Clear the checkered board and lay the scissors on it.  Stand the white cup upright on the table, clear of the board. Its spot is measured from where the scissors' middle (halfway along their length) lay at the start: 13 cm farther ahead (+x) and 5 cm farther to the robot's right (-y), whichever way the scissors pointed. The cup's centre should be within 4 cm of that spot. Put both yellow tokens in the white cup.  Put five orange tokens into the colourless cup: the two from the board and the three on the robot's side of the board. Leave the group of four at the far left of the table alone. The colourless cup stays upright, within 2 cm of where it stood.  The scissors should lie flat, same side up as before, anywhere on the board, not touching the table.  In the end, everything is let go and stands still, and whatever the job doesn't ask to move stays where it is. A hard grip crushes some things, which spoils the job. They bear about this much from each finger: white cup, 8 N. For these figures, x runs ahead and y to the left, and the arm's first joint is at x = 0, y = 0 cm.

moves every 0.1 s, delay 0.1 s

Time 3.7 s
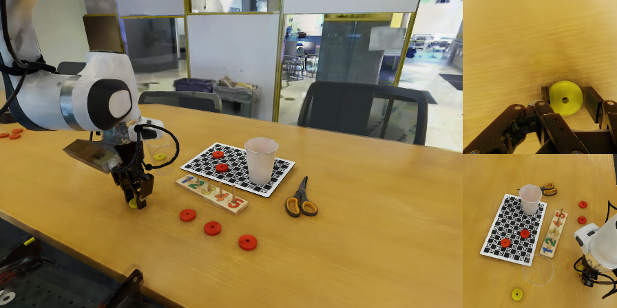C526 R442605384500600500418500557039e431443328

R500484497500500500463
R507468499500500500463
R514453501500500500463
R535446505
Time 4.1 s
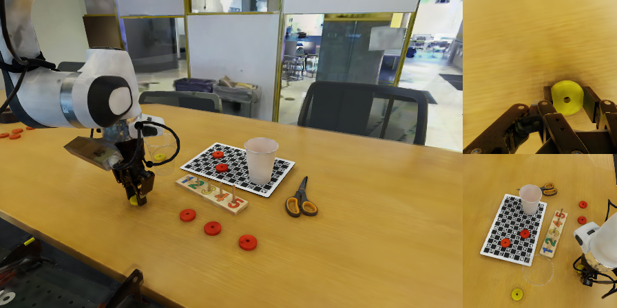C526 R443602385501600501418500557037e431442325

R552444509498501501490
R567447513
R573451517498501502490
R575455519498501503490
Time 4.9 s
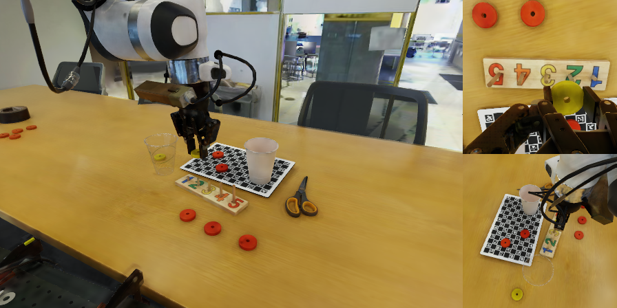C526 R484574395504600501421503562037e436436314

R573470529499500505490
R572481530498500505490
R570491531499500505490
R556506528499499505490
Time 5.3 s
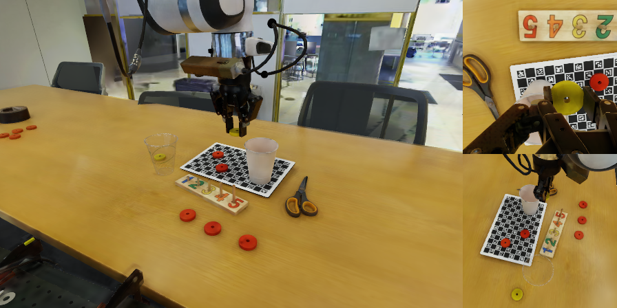C526 R507564401505600500423503564037e442440317

R542516524499499506490
R523522518499498506490
R510522514500498506490
R501516510500498505490
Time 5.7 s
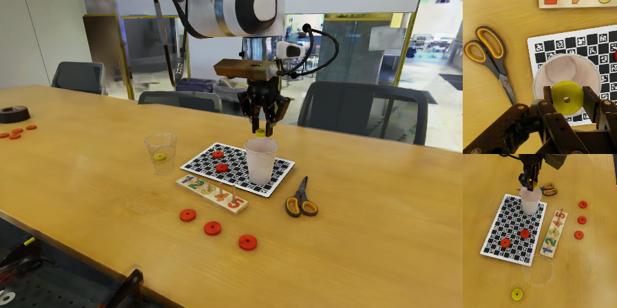C526 R521567406504600499424504565037e450447324

R497509508501498505490
R496503507501498505490
R496499506502498504490
R495498505502498504490
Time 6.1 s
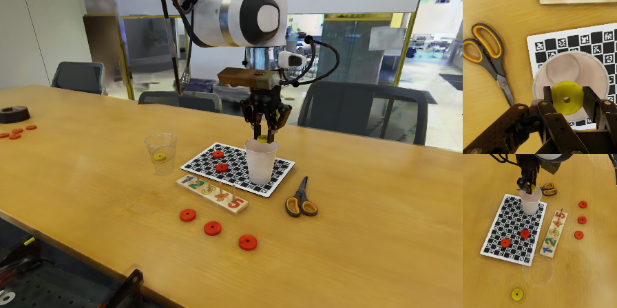C526 R522571407504600498424504565037e452450327

R495498505502498504490
R495498504502498505490
R495498504502498505490
R496498503501498504490
R496499502500498503490
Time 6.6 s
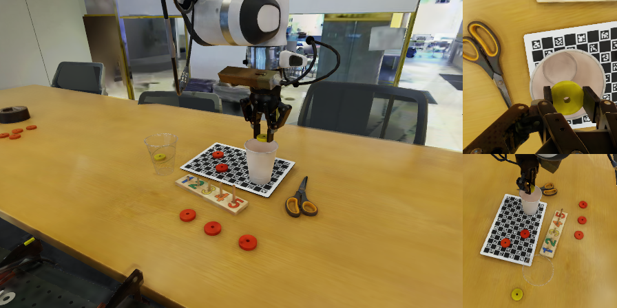C526 R522571408501600500423501564037e452450327

R497500501
R498501501
hold
hold
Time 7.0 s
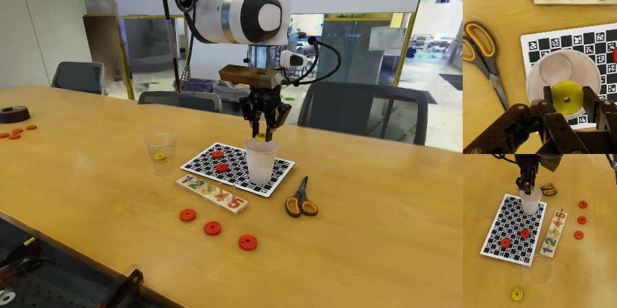C526 R521571409500600500422500563037e453450327

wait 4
R500506499
R499512499
R499523499
R500531499
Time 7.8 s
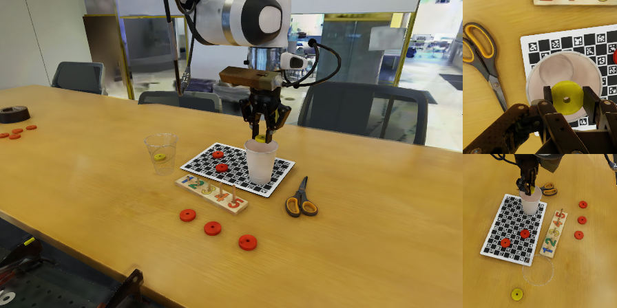C526 R521572408499600499422500563037e453451328

R501531501
R502528502
R503520503502500498490
R503513504502500498490
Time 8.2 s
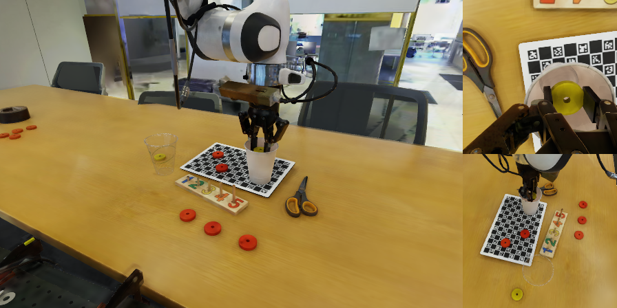C526 R520582407498600497422500563037e455454330

R503506504503500498490
R503502504503500498490
R503500504503500498490
R503500504503500498490
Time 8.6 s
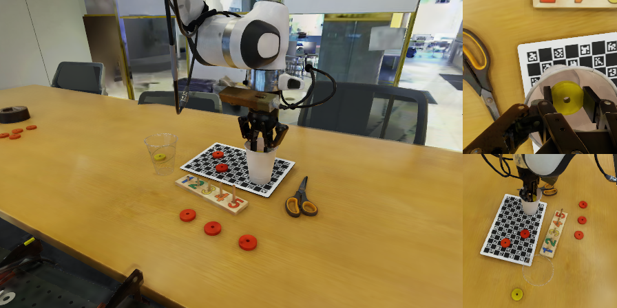C526 R520583407498600497422500563037e455455331

R503500504503500498490
R503500504502500498490
R502501502
hold
hold
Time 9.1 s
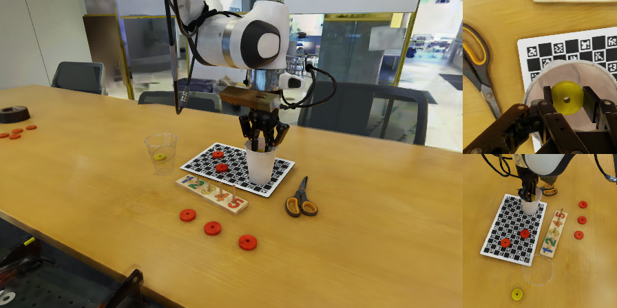C526 R521583408499600499422500563037e456455331

R499502499
R499501498
R498500498
R499500498
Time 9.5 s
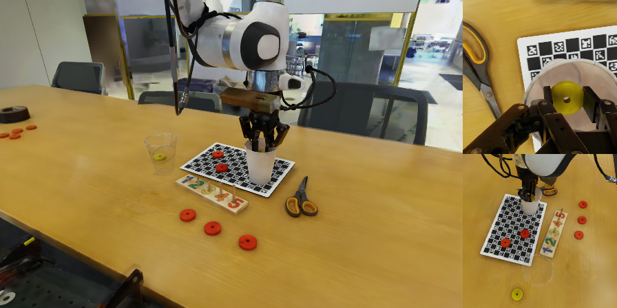C526 R521583409499600499422500563037e456456331

hold
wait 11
R499499499500500499514
R499499499500500499505
R500499499500500500505
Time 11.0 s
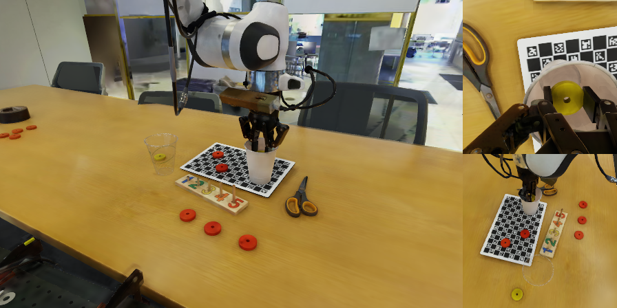C526 R521583408499600500422500563040e455455331

hold
R501492500
R501486500
R500467500
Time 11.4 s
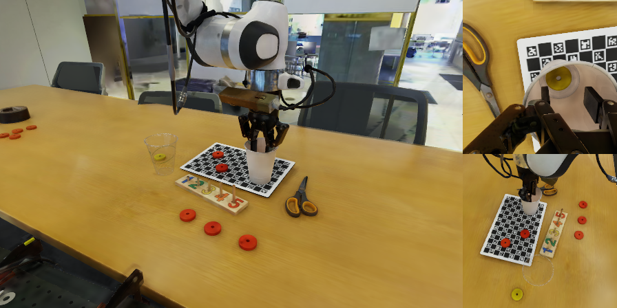C526 R521583408500600500422500563042e455455330

R499450499
R488446502498499501522
R478449506497498501522
R458470516496493501519
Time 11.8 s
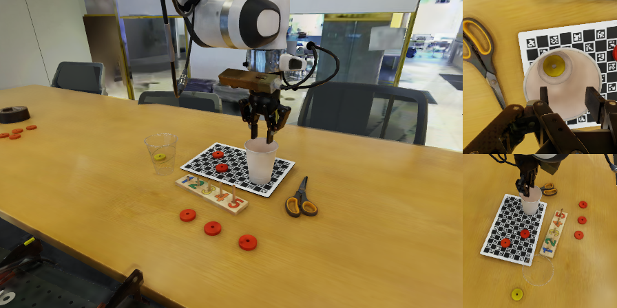C526 R521570410500600502422499563049e452450327

R442490525495490502510
R428508532493487502500
R421516536493486502500
R420518538493485502500
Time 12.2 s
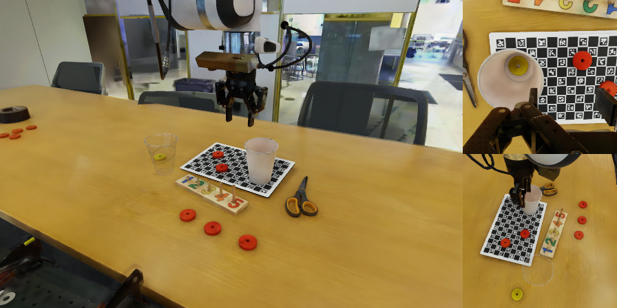C526 R503565418499600500415500552064e446447327

R423519540493485502500
R426519541493485502500
R429518544493485502500
R430518547493485501500
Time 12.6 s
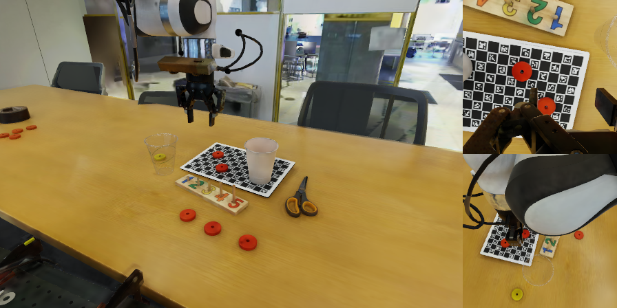C526 R477569430498600495407500536064e440449333

R430519549493485501500
R434530546493485501500
R438541544493486501500
R455559533494491501500
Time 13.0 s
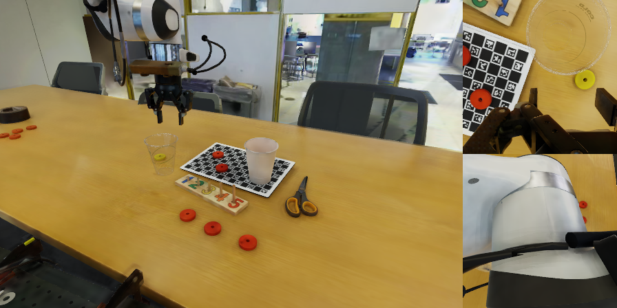C526 R452574441498600491402500518064e434455341

R469572523495496500500
R487571513496500500500
R499564510
R505548510
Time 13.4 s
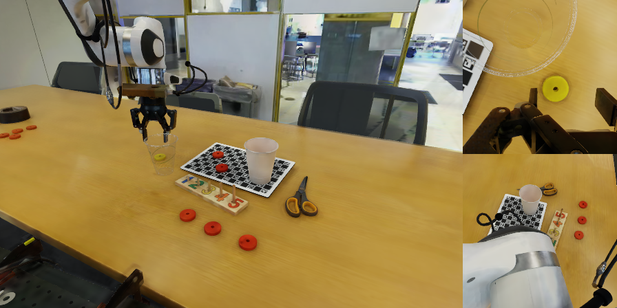C526 R440592445498599485401500511064e432466350

R506535510
R505522511
R505516511
R505511510
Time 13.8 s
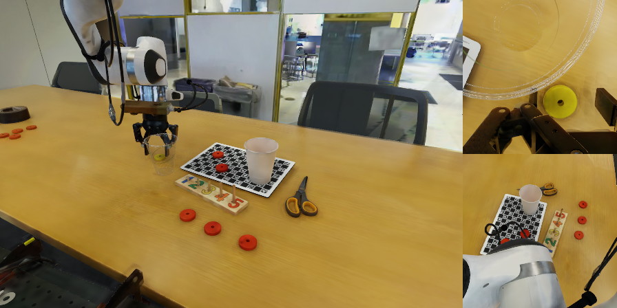C526 R440602444498599485401499511064e432472353

R505508510
R505507510
R505507509
R505508509
R504508509
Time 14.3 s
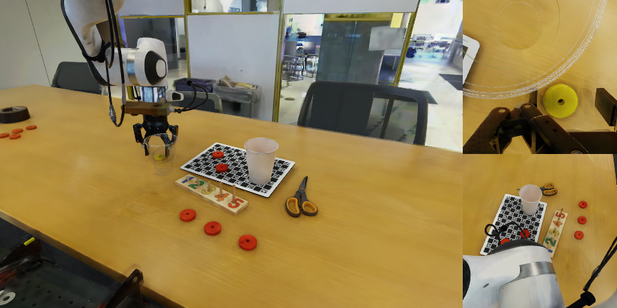C526 R441603445498599485401499511064e433473354

R504507508
R503506506
R501503503
hold
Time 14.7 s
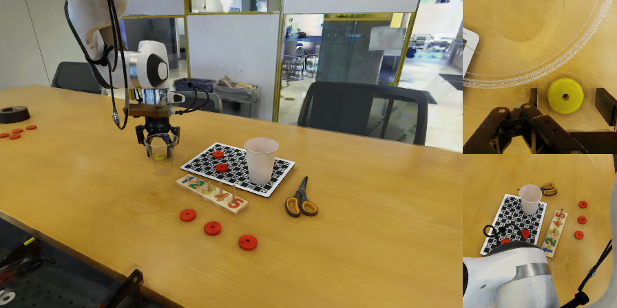C526 R442605447499599486401500513064e433475355

R499498499
R498497498
R498497497
R498497496
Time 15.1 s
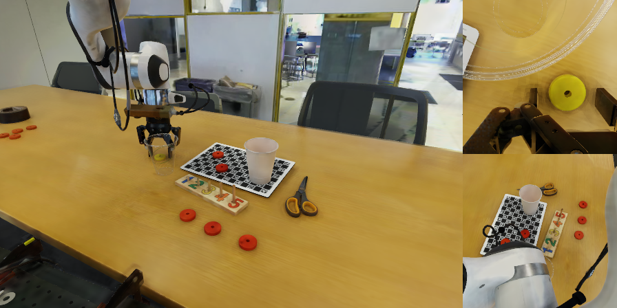C526 R442605448499599486401500513064e433476355

R499498496
R499498496
R500498497
R500498498
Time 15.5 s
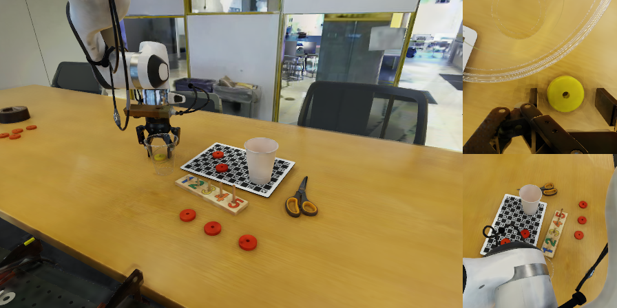C526 R442605448498599486401500513064e433476355

R500497498
R500497498
R500498499
R500498499
hold
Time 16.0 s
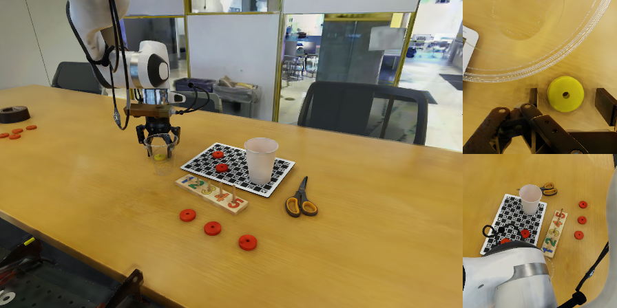C526 R442604447498599485401500513064e433476355

hold
hold
R499501498
R499500498500500500460
R499499498500500500460
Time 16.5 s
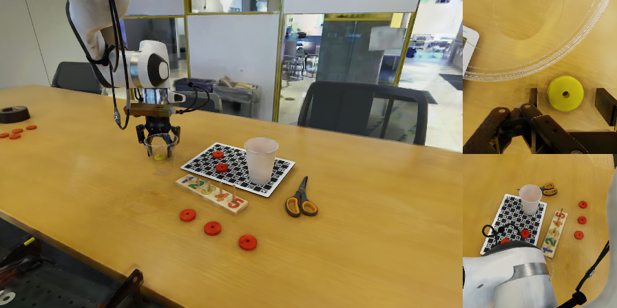C526 R442604447498599485401500513063e433476355

R500499499500500500460
R500499499500500500460
R500492500500500500460
R500486501500500500463
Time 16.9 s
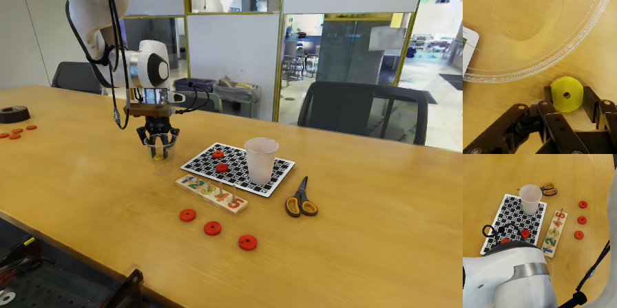C526 R442604447498599485401500513037e433475355

R500467504500500500463
R501450506500500500463
R501430509
R502416511
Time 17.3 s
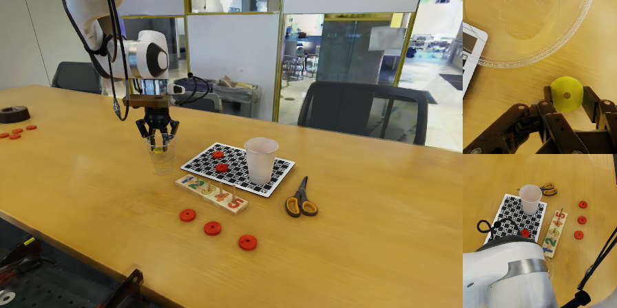C526 R442595448499599485401501513037e433471353

R511417507
R519423502501502501490
R538446489502506501490
R553465478503510501490
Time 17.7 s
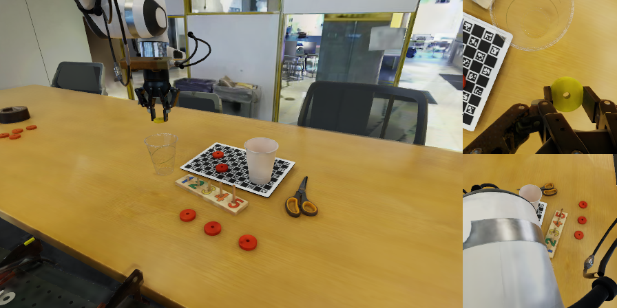C526 R446570449500599485401503514037e433461346

R566486466504513501490
R571498457505515502490
R571503456506516502490
R570503456507516501490
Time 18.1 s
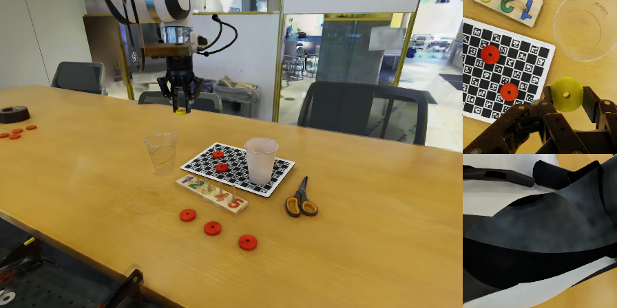C526 R468563439500599486404504528037e438454339

R569501458508516500490
R568500460509516500490
R568499461509515500490
R569499462509515500490
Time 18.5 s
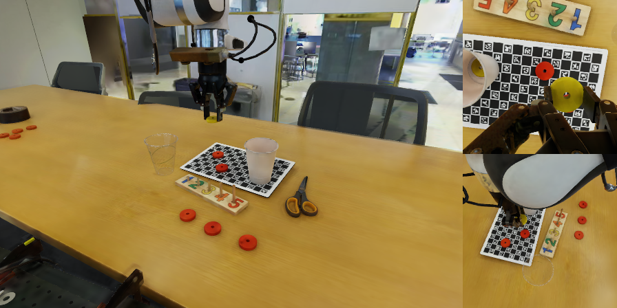C526 R494564422500600490412504548037e444449331

R567499465509514500490
R564500469509514499490
R551506478508510499490
R538511486507507500490
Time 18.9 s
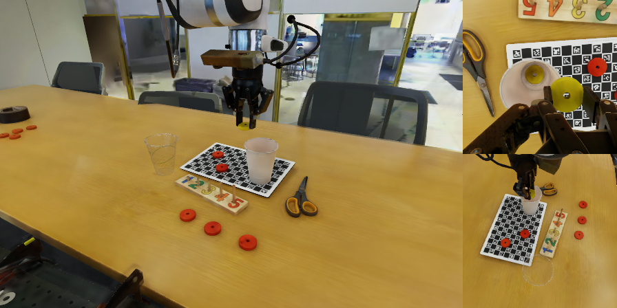C526 R513564410500600494420503560037e448447326

R522516497506503500490
R512519505505501500490
R507518510505499500490
R505516512505499500490
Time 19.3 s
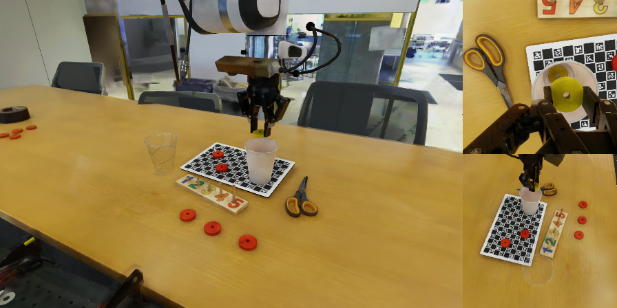C526 R519567405499600496423502564037e450448325

R505512512505499499490
R506508512504499499490
R506505512504499499490
R506504512504499500490
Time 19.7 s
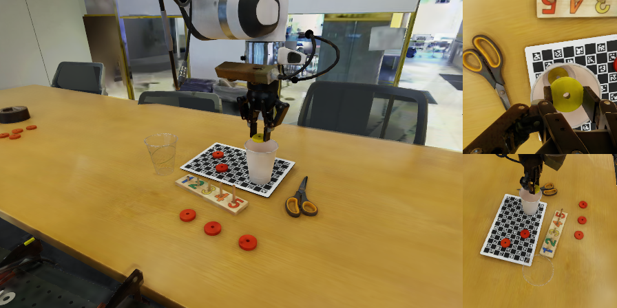C526 R519569405499600496423502564037e451449326

R506504512504499499490
R506504512504499499490
R505504511503499500490
R504504508
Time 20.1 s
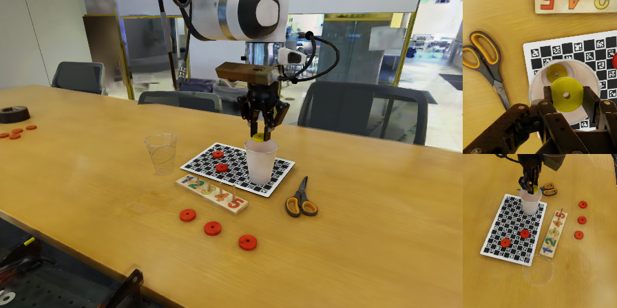C526 R520570406500600498423501564037e451449326

R504502505
R504500504
R503499503
R501499502
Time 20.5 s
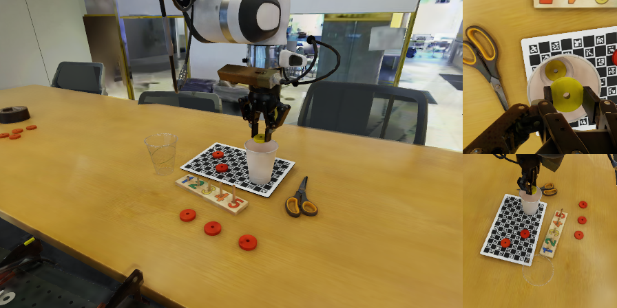C526 R521570408500600499423500564037e451450327

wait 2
R499500498
R499500498
R499500498
R499500498
R498500498
R498500498
R498500498
R498499498
R498499498
R499499499
hold
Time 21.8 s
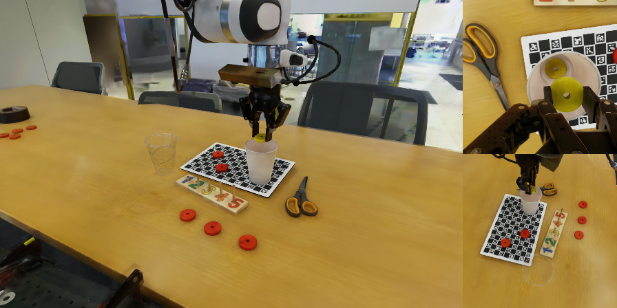C526 R521570408500600499423500564037e452450327

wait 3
R500506500
R500513500
R500524500
R500534500
R502535502
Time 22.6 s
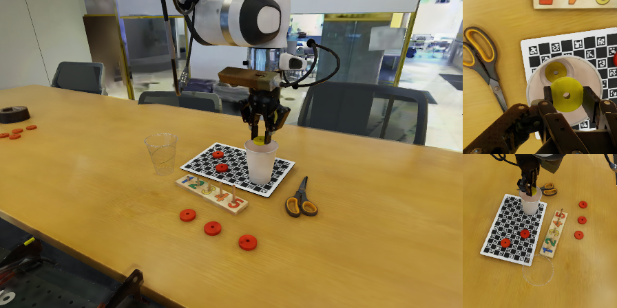C526 R520573407498600498423500564037e452451328

R503532504502499498490
R504524505503499498490
R504516505503499498490
R503509505503499498490
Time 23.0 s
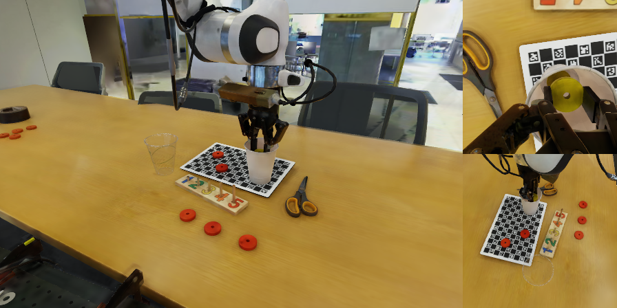C526 R520582407498600497423501564037e454454331

R503505505503499498490
R503504505503499498490
R503504505503499498490
R502504504503499498490
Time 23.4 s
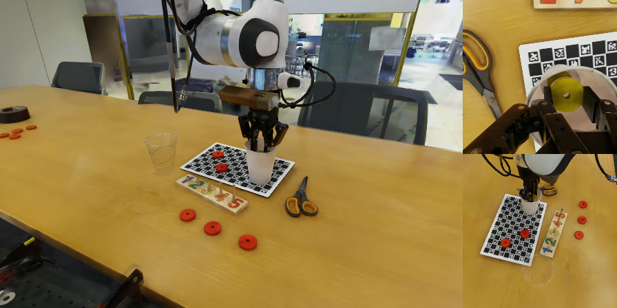C526 R520582407499600497423501564037e454455331

R501504503
R499503501
R499502500
hold
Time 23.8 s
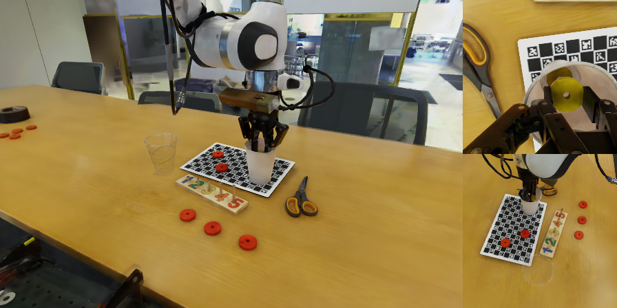C526 R521584408500600499423501563037e454455331

hold
hold
hold
hold
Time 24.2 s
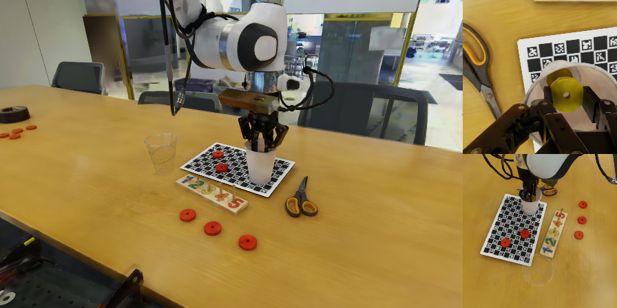C526 R521584408500600500423500563037e454455331

hold
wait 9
R500499499500501500514
R500499499500501500506
R500499499500500500506
